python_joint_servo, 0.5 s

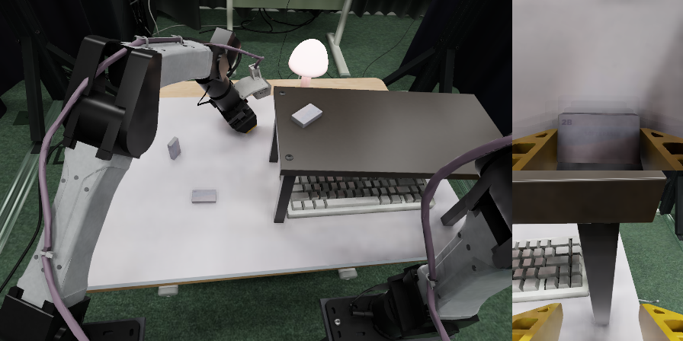R joints -96 78 36 -49 -65 -91, 132 -451 123, 91 -9 -41, -9 -100 0, 50. L joints -27 145 119 -41 18 36, 492 -53 13, 20 -45 -87, -92 -40 0, 49. Camera -86 13 558, 60 -12 -79, -11 -99 6
right.servo_j([-1.673, 1.364, 0.627, -0.850, -1.137, -1.589])
right.gripper.move(0.050)
left.servo_j([-0.465, 2.533, 2.083, -0.719, 0.323, 0.628])
left.gripper.move(0.049)

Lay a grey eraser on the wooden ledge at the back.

left.servo_j([-0.367, 2.437, 2.064, -0.768, 0.278, 0.513])
left.gripper.move(0.008)
